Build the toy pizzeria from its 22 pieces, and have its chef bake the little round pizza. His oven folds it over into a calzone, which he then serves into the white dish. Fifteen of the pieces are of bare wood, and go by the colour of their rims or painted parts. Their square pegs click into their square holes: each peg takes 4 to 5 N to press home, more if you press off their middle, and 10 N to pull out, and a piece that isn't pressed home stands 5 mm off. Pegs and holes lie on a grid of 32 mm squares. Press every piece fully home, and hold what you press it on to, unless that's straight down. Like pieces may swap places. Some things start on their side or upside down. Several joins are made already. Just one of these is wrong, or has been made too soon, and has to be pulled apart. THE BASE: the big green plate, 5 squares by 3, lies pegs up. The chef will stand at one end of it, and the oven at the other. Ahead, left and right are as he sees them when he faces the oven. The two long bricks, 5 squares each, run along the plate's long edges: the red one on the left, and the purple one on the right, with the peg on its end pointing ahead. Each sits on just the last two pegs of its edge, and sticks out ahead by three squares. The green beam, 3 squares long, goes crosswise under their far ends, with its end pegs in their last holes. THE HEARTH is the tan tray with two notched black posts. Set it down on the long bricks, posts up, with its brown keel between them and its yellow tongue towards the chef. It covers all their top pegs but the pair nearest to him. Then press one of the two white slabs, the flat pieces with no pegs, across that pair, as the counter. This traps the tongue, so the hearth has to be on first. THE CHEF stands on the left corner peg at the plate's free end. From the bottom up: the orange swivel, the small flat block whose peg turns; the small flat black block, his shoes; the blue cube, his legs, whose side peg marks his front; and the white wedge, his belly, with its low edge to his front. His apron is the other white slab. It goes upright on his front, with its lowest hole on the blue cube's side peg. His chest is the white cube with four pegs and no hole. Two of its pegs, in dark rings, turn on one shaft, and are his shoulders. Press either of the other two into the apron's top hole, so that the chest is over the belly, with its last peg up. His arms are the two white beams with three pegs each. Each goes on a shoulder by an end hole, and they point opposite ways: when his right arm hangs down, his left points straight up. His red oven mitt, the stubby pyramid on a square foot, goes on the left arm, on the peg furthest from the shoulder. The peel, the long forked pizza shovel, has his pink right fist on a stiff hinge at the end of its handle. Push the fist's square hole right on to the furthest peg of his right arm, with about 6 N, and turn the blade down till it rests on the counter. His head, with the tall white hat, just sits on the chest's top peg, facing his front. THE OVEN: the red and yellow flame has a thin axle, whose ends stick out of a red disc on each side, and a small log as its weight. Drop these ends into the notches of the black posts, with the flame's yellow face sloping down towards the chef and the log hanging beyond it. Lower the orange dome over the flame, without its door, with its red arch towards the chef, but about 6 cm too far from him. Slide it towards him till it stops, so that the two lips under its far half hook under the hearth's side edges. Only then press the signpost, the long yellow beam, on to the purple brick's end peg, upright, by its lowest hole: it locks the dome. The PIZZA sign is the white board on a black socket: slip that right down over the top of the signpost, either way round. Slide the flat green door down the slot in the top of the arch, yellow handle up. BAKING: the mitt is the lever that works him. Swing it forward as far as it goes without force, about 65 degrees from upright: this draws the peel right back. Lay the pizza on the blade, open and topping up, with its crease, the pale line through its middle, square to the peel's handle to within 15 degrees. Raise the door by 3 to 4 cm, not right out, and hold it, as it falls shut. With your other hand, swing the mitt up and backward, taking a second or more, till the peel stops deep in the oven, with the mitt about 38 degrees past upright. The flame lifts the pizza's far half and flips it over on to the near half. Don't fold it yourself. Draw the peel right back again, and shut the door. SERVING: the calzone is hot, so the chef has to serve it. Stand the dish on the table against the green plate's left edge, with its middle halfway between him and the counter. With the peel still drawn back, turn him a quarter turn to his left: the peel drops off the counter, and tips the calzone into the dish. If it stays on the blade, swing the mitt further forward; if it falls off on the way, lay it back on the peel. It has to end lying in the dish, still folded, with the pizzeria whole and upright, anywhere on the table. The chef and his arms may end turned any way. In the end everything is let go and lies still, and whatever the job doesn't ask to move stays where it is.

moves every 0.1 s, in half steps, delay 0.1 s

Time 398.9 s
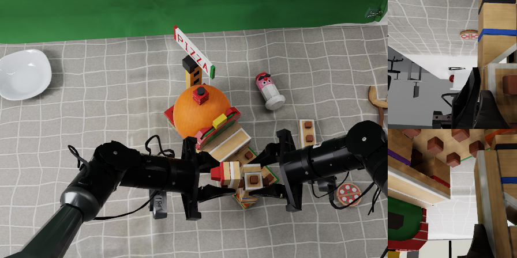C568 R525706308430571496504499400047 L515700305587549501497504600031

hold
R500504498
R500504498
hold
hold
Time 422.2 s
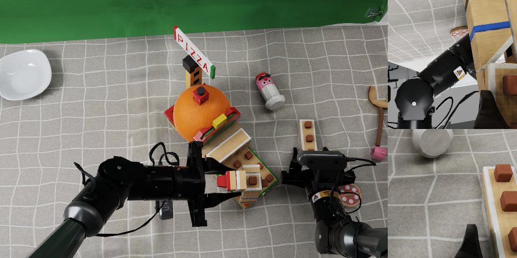C568 R560732332501549587600500499043 L517700304588547511496483599031

R497472520510502507475
R499472520510504507488
R497472520510504507488
R497472520510504507488
R497466520510502507490
R499458520510504507490
R499442520510504507490
R497426520510504507490
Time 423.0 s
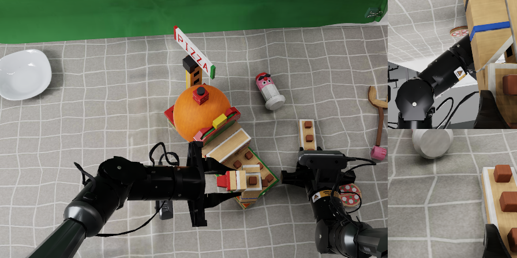C568 R560731332500549587600500500031 L517700304588547511496483599031

R497434520510504507490
R499448520508504507490
R499460518508502507490
R497464518510502507490
R497464520510504507490
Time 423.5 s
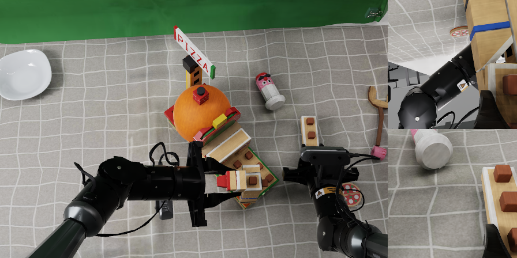C568 R560727332501550587600500499031 L517700304588547511496483599031

R497462520512502507490
R497462520512502507490
R497462520512504507490
R497462520512504507490
R497464520510502507490
R499462520512504507490
R499462520512504507490
R497464520512502507490
R500500500500500500490
hold
R500494504
R499484510
R497480512506500502490
R497480512506500502490
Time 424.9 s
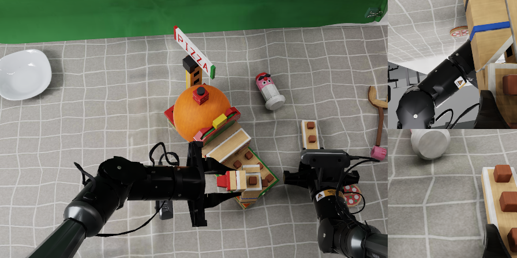C568 R561729330501552585600498499031 L517700304588547511496483599031

R497486510
R498494504502500502490
R500498502500500502490
R500490506
R497486510
R495484510
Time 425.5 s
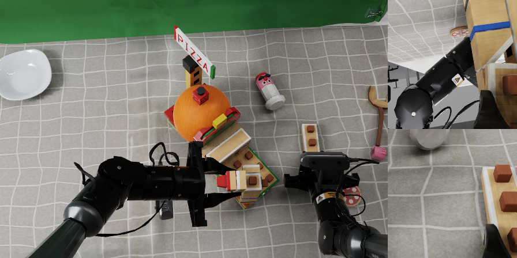C568 R561731329502554584600497500031 L517700304588547511496483599031

R495484510
R495484512
R495484510
R495484510
R495484512
R497484512
R497484510
R495484510
R495484510
R495486510
R495484512
R497462510
R497442510
R493436514501504514490
R491438519498508524490
R486446525493512536490
R484454527491514543490
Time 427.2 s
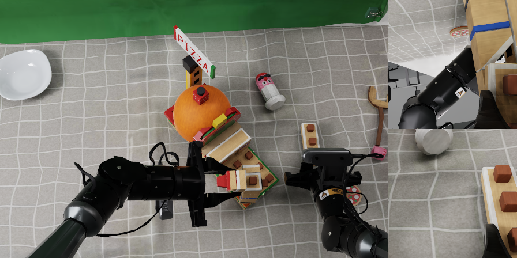C568 R560727328499558581600502500031 L517700304588547511496483599031

R482456527488518549490
R482454525488518549490
R482448523487516547490
R482444521487516547490
R485440517485518547490
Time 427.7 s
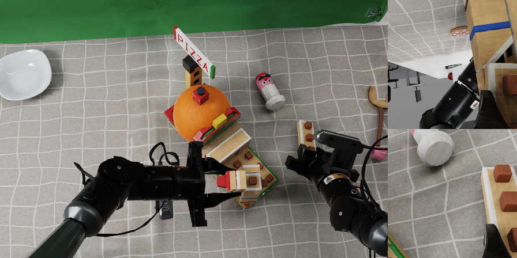C568 R557725330490568573595529486031 L517700304588547511496483599031

R487438515485518545490
R491434509483518543490
R496432506481520541490
R500428502479522541490
R504426498479524541490
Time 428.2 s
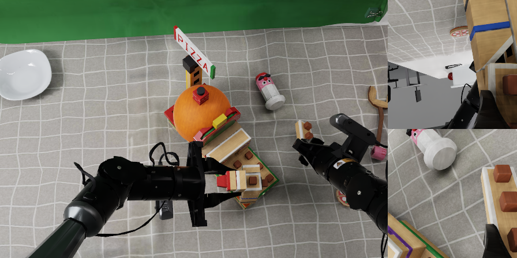C568 R556718329478577560579550464031 L517700304588547511496483599031

R509424491477524534490
R511422487476524532490
R515420481474526530490
R520420475474526526490
R522420470474528524490
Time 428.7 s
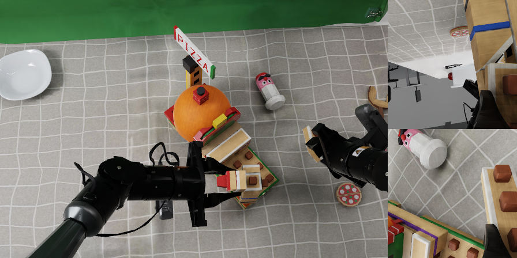C568 R558709324471584545560553440031 L517700304588547511496483599031

R525422464474530522490
R517430463472530520490
R507440462472530520490
R489454465474530522490
R474462470476530524490
